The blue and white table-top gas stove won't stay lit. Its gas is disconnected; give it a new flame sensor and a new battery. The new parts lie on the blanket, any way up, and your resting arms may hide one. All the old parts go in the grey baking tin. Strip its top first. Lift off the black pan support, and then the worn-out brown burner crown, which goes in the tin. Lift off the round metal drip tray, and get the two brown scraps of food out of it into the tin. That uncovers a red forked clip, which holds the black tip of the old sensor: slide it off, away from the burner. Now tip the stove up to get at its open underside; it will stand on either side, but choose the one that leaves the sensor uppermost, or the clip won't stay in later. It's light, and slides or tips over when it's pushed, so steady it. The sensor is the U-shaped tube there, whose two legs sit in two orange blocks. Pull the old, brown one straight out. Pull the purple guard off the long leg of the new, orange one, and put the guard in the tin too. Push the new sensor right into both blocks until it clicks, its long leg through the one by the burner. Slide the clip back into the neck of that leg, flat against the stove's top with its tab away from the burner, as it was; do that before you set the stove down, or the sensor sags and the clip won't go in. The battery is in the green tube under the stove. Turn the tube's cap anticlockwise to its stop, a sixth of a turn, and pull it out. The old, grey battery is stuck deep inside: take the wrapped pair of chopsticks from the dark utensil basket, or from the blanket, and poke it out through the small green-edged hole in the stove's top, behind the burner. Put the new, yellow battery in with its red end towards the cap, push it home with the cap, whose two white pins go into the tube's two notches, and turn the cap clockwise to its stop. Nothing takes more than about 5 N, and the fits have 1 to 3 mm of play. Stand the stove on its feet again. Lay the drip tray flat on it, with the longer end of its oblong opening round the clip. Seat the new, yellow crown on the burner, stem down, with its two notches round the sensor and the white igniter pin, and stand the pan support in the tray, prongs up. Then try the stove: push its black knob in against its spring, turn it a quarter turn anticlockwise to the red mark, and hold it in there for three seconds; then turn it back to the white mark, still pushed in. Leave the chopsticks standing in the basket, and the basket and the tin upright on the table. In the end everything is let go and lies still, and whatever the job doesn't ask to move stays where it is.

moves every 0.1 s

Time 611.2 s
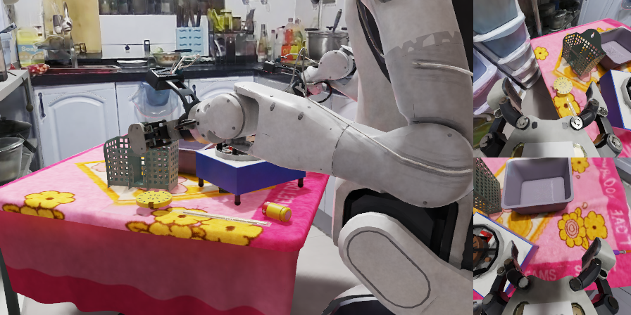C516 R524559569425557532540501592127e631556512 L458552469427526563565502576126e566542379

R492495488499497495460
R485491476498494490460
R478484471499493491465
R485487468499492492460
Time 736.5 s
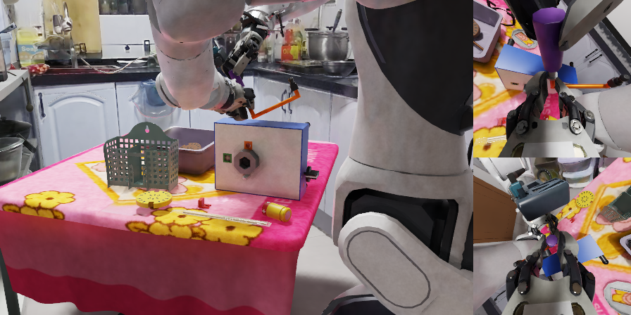C516 R501525502463566434445542572021e594461569 L512543502549531582583453468012e490487381

R500501501500500500479
R500501501500500500479
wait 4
R495491503
R490481506
R486473507
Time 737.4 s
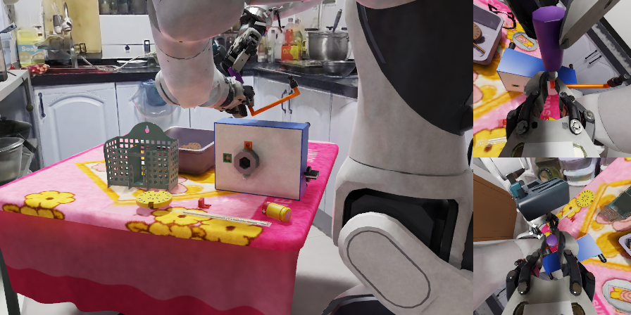C516 R500522503465567434445543572021e594460568 L512541503548529582583454468012e490487381

R483468507 L501505497
R481467514501503502490 L502505497
R482470519502503501490 L501502499
R485487525503505501490 L501502499
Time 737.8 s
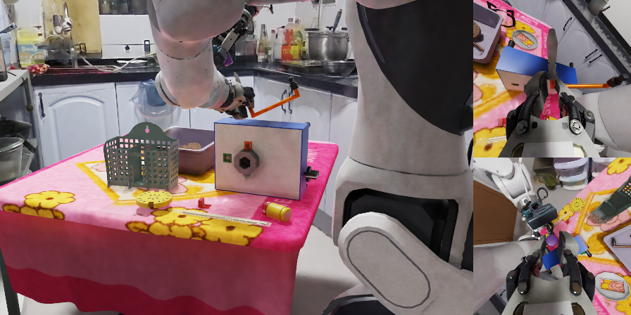C516 R493511510462567437447540575021e593457567 L512542503549530582583454468012e490487381

R489504530504507501490 L501502499
R493514532504508499490
R493518529504508499490
R493522527504508500490
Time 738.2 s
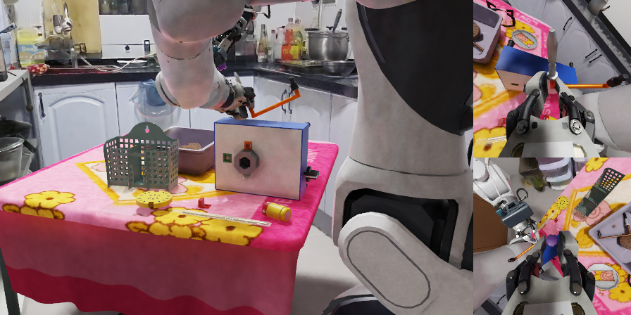C516 R490517522455571446456535583021e594458567 L512542503549530582583454468012e490487381

R495524526504508499490
R498516517502505499490
R497516517502505500490
R494520523503506500490
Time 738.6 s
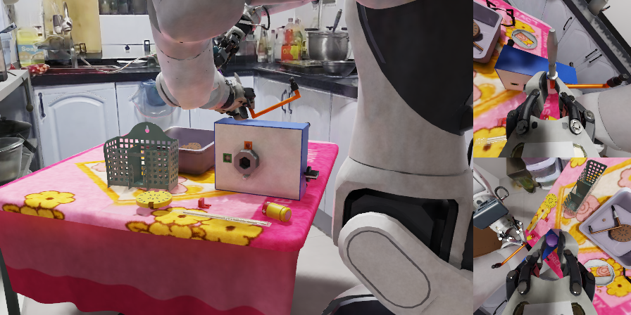C516 R488525530451574453463532587021e594460568 L512543503549530582583453468012e490487381

R495525527504507499490
R496516517503505499490
R497516516502505499490
R494520522503507500490
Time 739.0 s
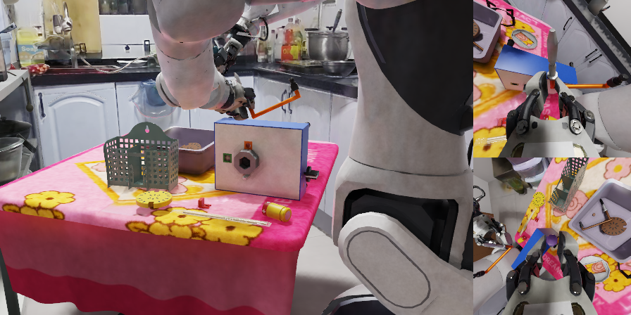C516 R486532539448576461471528592021e593462569 L512543503549530582583453468012e490487381

R495526526504508499490
R497516517503505499490
R496516516503504499490
R494520521504506500490
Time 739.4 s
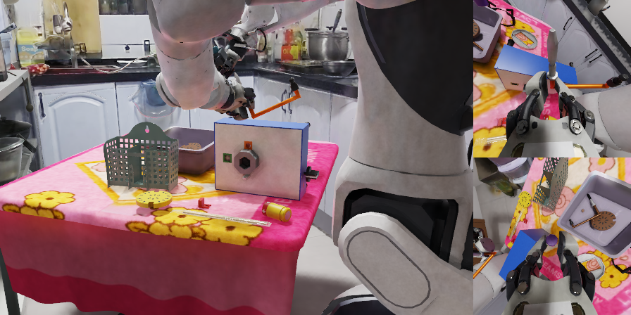C516 R484540548446578470480523595021e592464569 L512543503549530582583453468012e490487381

R495526526504508499490
R497516516502505499490
R496516516503504499490
R493520522504506500490
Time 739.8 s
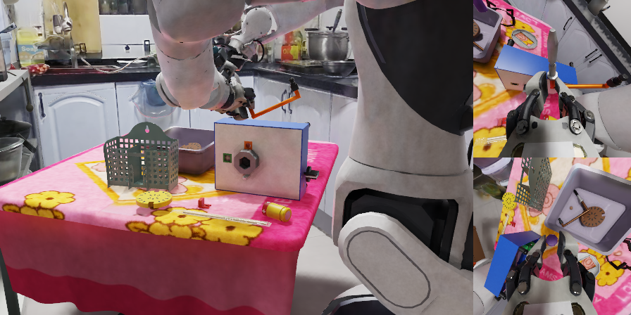C516 R482548556444580478488518598021e590467569 L512543503549530582583453468012e490487381

R494526526504508499490
R497517516502505499490
R497516515503504500490
R494520522504506500490e489506495
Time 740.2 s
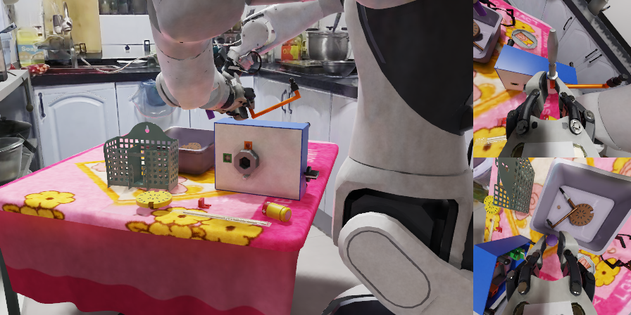C516 R480556565443581487497514599021e587471568 L512543503549530582583453468012e490487381

R495526526504508499490e487510494
R497517517503505499490
R497517516503505499490
R493520522504506500490
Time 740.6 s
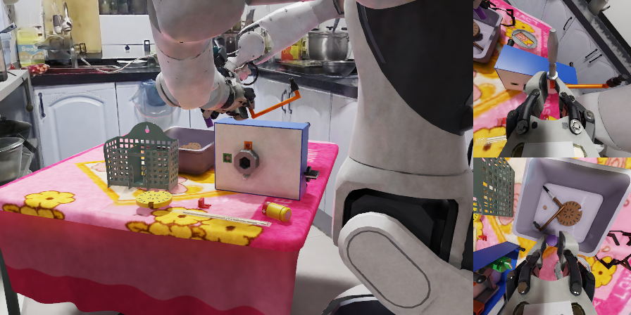C516 R479564574443582496506509599021e583475567 L512543503549530582583453468012e490487381

R494525526504507499490
R497517516502505499490
R496516515502505500490
R494519520503506500490
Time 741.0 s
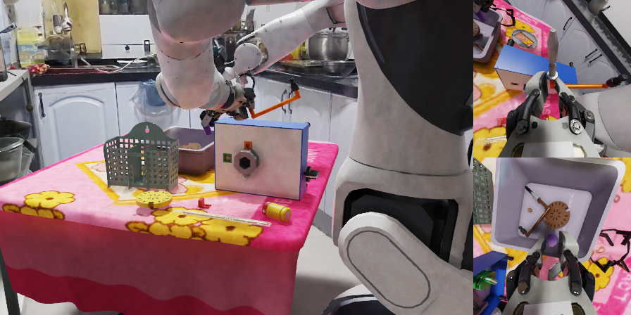C516 R477572582444582505514504599021e579481565 L512543503549530582583453468012e490487381

R495522520503506499490
R496517515503505499490
R498515508502503500490
R498514503
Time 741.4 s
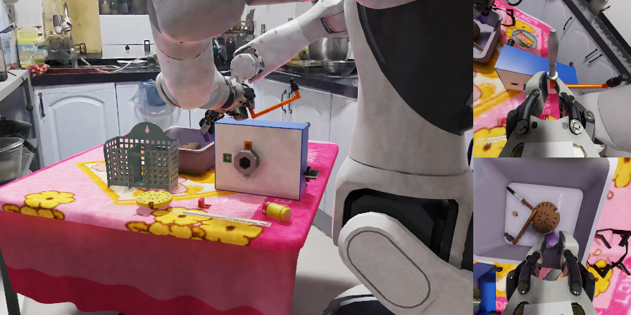C516 R476579588445583511520500598021e576487562 L512543503549530582583453468012e490487381

R499514501
R499511501
R499508501
R499507500
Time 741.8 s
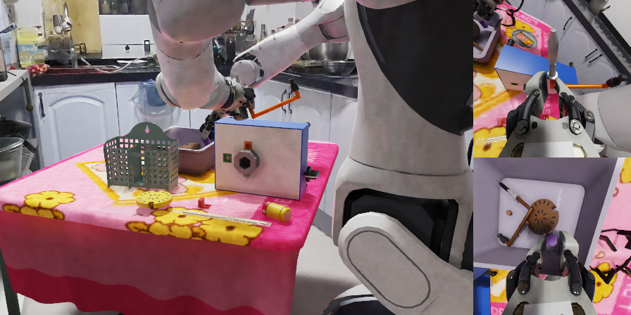C516 R476583589445583511520500598021e575491561 L512543503549530582583453468012e490487381

R498506500
R498507500500501500490
R499506500
R499504498
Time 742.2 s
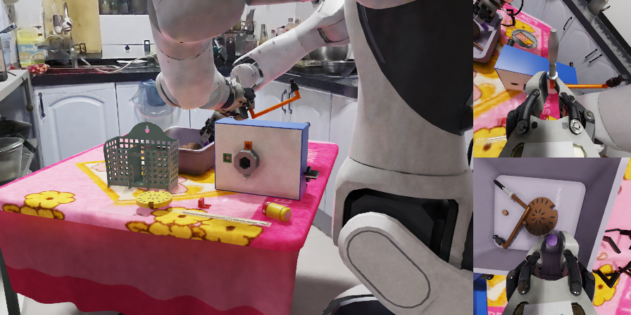C516 R476586589445583512521500598021e574493560 L512543503549530582583453468012e490487381

R498501499500500500514
R498499498500500500514
R499499498500500500512
R499499498
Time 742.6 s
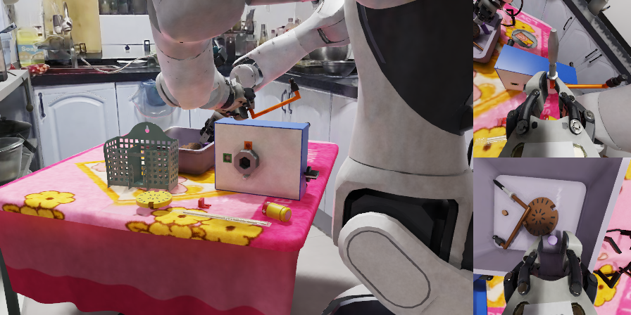C516 R476586589445583512521500598034e574493559 L512543503549530582583453468012e490487381

hold
hold
hold
hold
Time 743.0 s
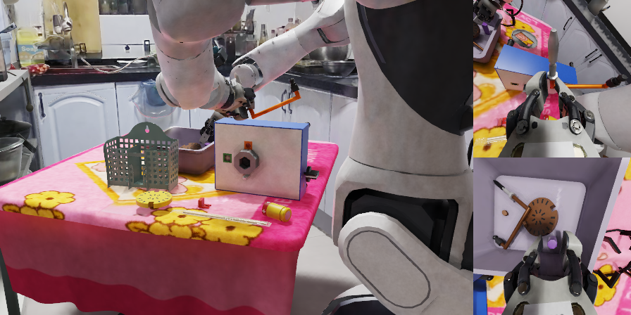C516 R475586589445583512521500598034e574492560 L512543503549530582583453468012e490487381

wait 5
R505487498 L499495500506498499490
R511473497499500500500 L497490500512496498490
R511470499 L498491499511496498490
R511471494495499500500 L498492499510496498490
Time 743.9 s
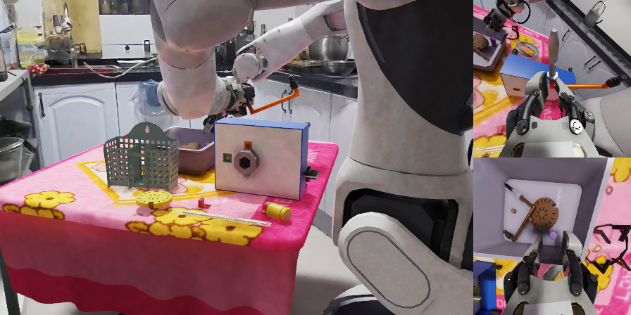C516 R479577587445583510521502598034e579484564 L511539503545518588583457466012e492489379

R513471487491498500500 L498490499511495498490
R510469489491499500500 L498491499510496498490
R510470487489499500500 L499491499511496498490
R510468484487498500500 L498490499512496498490
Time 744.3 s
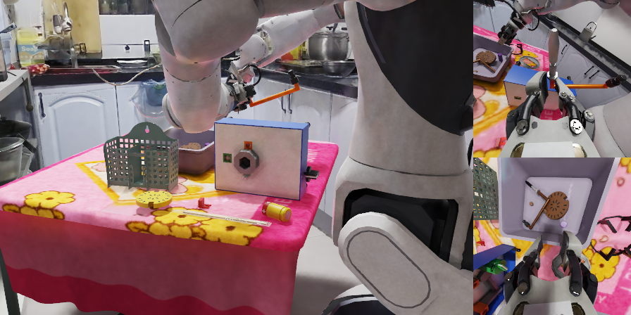C516 R484565581446584496519517597034e586477569 L511535502540501592585461464012e493492377

R510469486487499500500 L497492499510496498490
R509469486488499500500 L496491500511495498490
R510469485487498500500 L497490500512495498490
R509469485488498500500 L498492500511496498490
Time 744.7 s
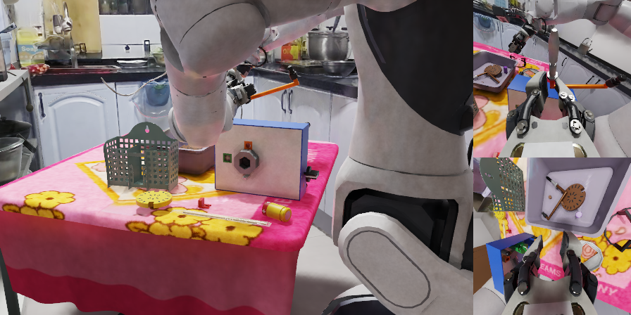C516 R489553575448582478517535592034e592472571 L509530502534485593586465463012e495496376

R510470486488499500500 L498491500511496498490
R511469484487499500500 L497491500511496498490
R510471486488499500500 L498492500511496499490
R510471484487498500500 L497491500512496499490e506517503
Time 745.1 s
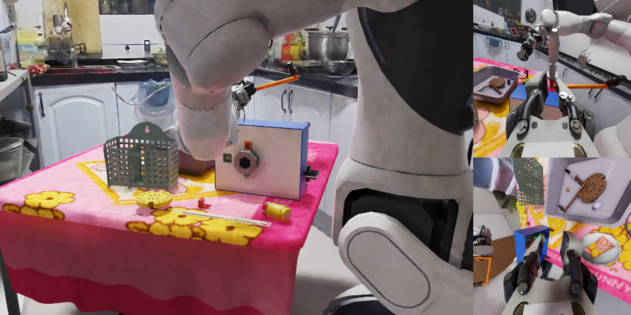C516 R493542568449577462516551584034e598470573 L508526501528469591588470463012e496501377

R512472481485498500500 L497490500513495498490e506519504
R509477486488499501500 L497491500510496497490
R510479483488499501496 L498491500511496498490
R513478478485499500495 L496488500514495498490
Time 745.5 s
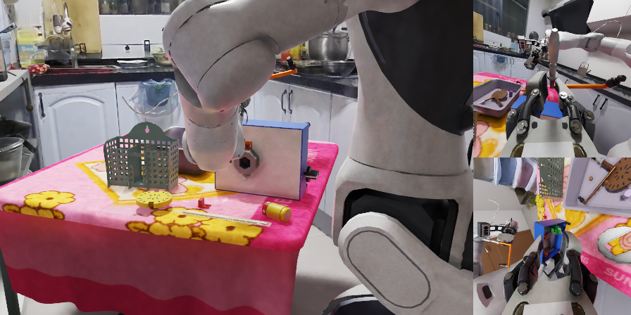C516 R498532560450568446514567573032e603470575 L507521501521452585589474463012e498507380

R510484484489499500500 L498493500510496498490
R510486482488499500500 L498492500511496498490
R514484475483498500500 L496488499515495498490
R510491483489499500500 L498493501509496499490
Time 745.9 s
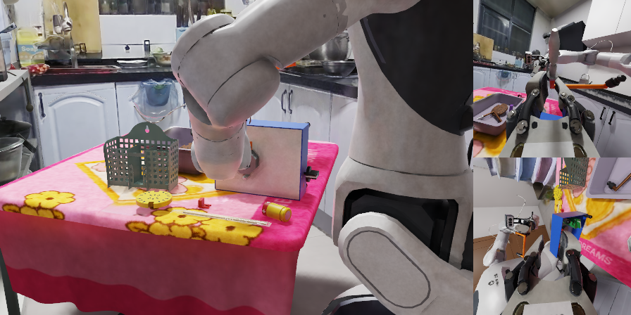C516 R502526551452556433513580558030e607472576 L506517500515438577591478465012e499513384

R510495482489499501500 L499499501
R513492472483499501500
R511498481489499500500e508504502
R511499480489499500500e507504502 Le504505499
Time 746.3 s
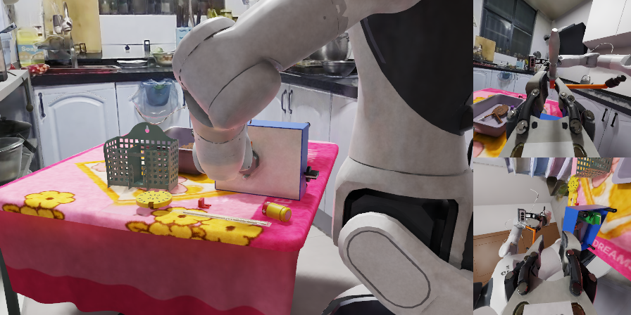C516 R506523542452543423511590543030e611475577 L506517500514437577591478466012e500513384

R513497474484500500500 Le504505499
R511502481489499500500
R511501480489499500500
R513496472484500501500
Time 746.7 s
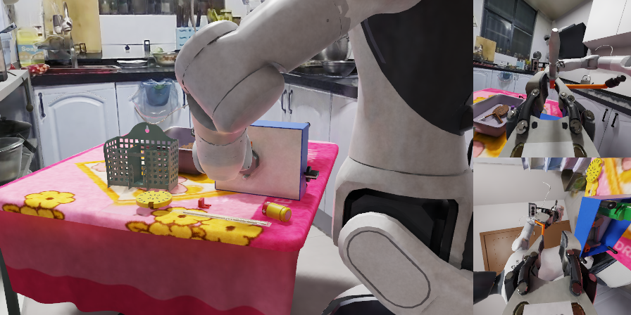C516 R511522533452526416510596525030e614479578 L505517500514437577592478466012e500514384

R511500480489499500500
R511500480488499500500
R512496473484499501500
R511501479489499500500
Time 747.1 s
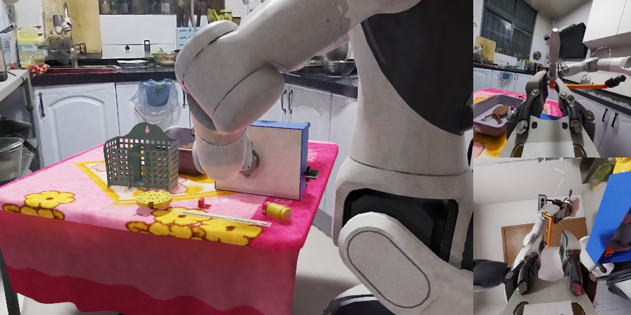C516 R515522523454510412510599506030e616483579 L506517500514437577591478466012e500514384

R511500479488499500500
R513497474483500501500
R511501480489499499500
R509500482490499499500
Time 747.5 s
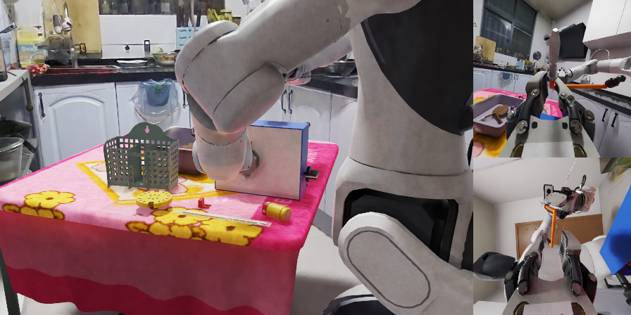C516 R519521515454494411509599488030e616488579 L506517500514437577591478466012e500514384

R509497481488500501500
R511501478488499500500
R506500488493500500500
R505500490495500500500
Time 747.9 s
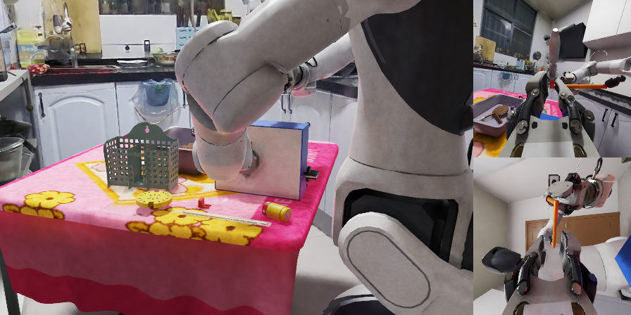C516 R523520508455482413509597475030e616491578 L506517500514437577591478466012e500514384

R505499490494500500500
R505500490494499500500
R504499491495499500500
R503499493496500500500
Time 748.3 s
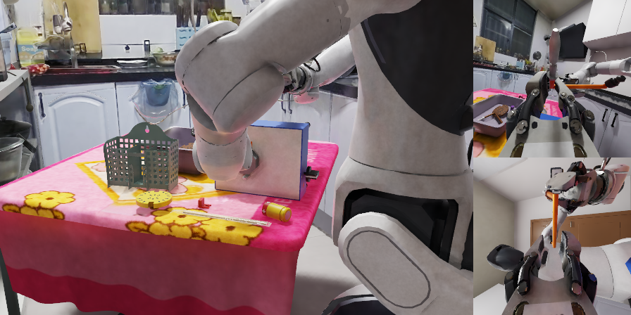C516 R524520504455475414509594468030e615494578 L506517500514437577591478466012e501515384

R503499493496500500500 Le503504499
R503500494496500500500 Le503504499
R503500494497500500500
R503499495497500500500
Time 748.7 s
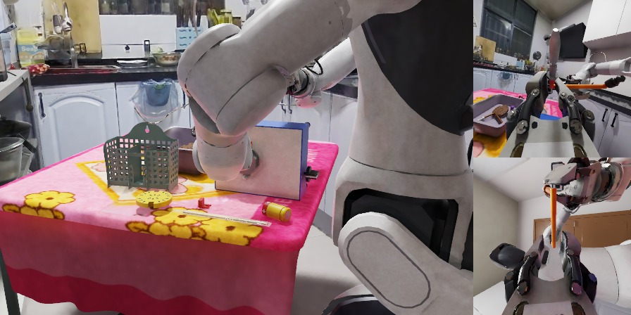C516 R526520502455471415509593464030e615495578 L506517500514437577591478466012e501515383

R501499497
hold
hold
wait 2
R498501499503495502500
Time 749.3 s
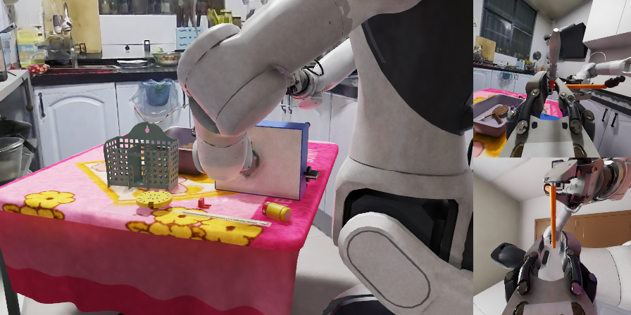C516 R526520501457470415509592463030e614495578 L506517500514437577591478466012e501515383

R496502498507489503500
R494500496505493502500
R494498494
R497498492
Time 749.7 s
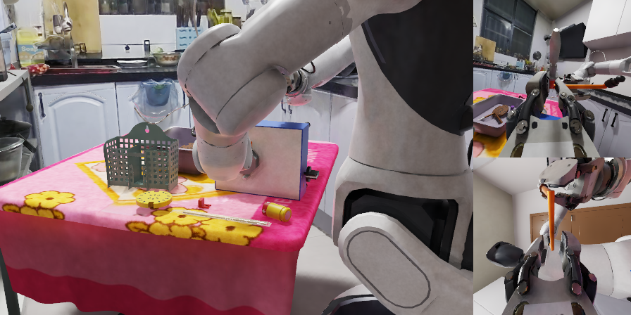C516 R524520499464474410510594468030e609495577 L506517500514437577591478466012e501515383

R498498492
R498498493
R498498493
R498498493
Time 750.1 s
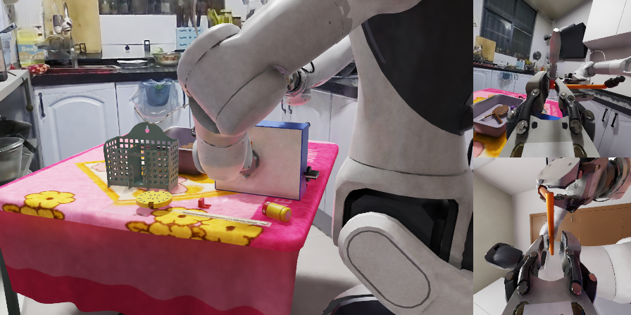C516 R523519496464474410510594468030e607495577 L506517500514437577591478466012e501515383

R498498494
R499498497501500501470
R500499499501500501470
R500499500500500501483
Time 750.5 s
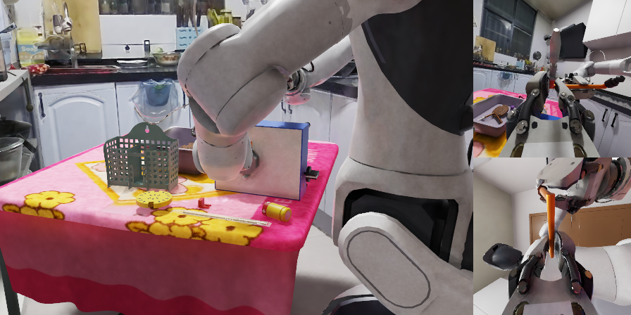C516 R522519495464474410509595469010e607494577 L506517500514437577591478466012e501515383

R500500500500500500491
R500500500500500500491
R500500500500500500491
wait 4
L500500500500500500517
L500500500500500500517
L500500500500500500514
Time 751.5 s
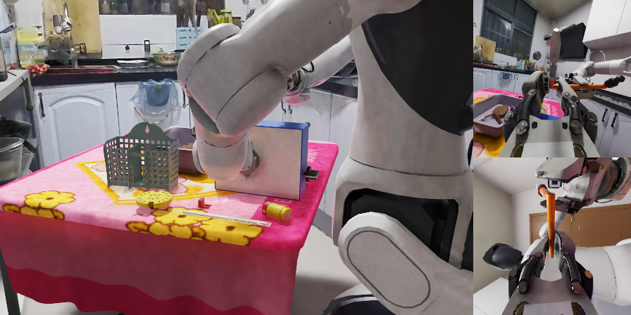C516 R522519495464474410509595469010e607494577 L506517500514437577591478466026e501515383

hold
hold
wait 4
L498510489
L496519478
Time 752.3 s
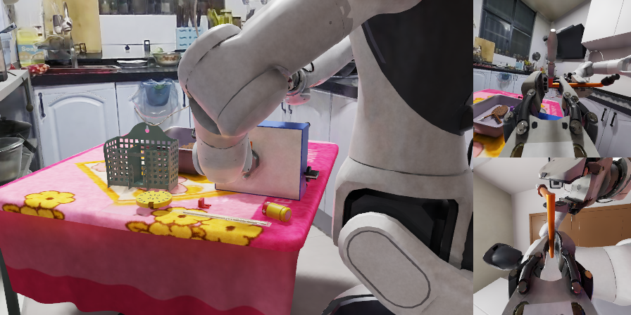C516 R522519495464474410509595469010e607494577 L506519497514436576591479465028e502515383

L494520481
L496525489495500503506
L498532493492501506506
L497524495494500504500e507506495
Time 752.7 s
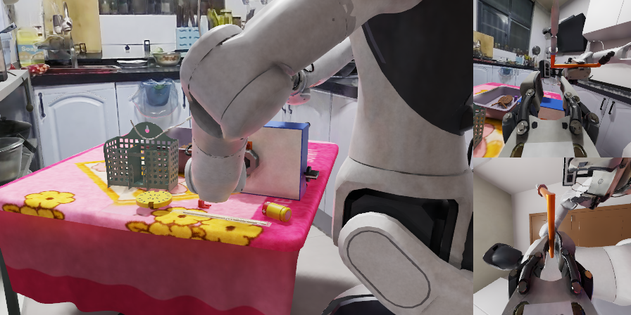C516 R522519495464474410509595469010e607494577 L505529493518442580592481465033e503516381

R511499507504497504491 L499525500493501504510e507507498
R521499514509495508491 L499532503491501507509
R517499515508497508491 L499528503492500507506
R517500516507497507491 L500528504491500507510
